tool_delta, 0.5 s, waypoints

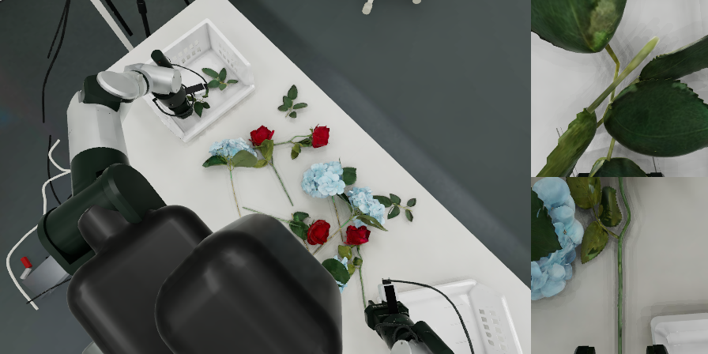R 332 917 -211, -3 95 30, 99 -1 13, 27. L -299 1017 446, 7 100 4, 47 0 -88, 24. Camera 1056, 0 98 18, 100 0 0

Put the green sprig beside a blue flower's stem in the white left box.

R500500500500500500499 L500501508500500500476
